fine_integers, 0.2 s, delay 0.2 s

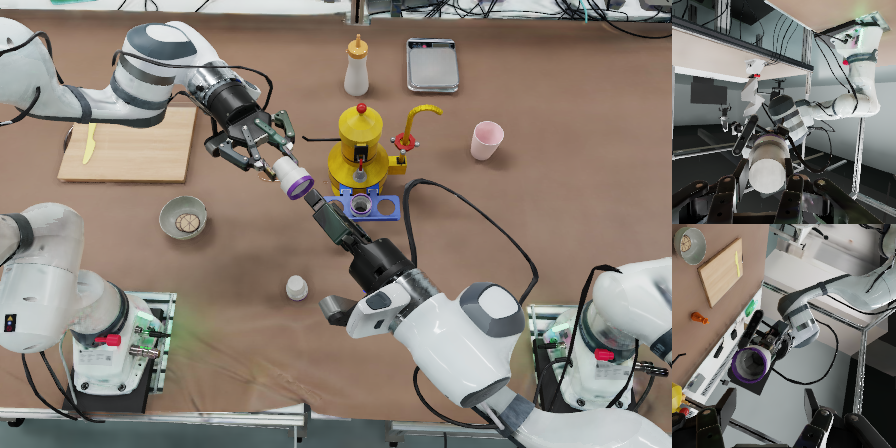R 83 54 478, 78 62 -9, -20 37 91, 69. L 171 123 438, -77 -63 -6, 64 -77 -7, 37. Camera -285 17 1158, 44 2 -90, 3 -100 -1
8304,5362,47847,4331,18002,13367,6870,17109,12313,43814,18849,7562,-18177,3685

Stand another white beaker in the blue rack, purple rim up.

8302,5323,47891,4334,17972,13361,6925,17175,12499,46524,17874,7120,-19226,0
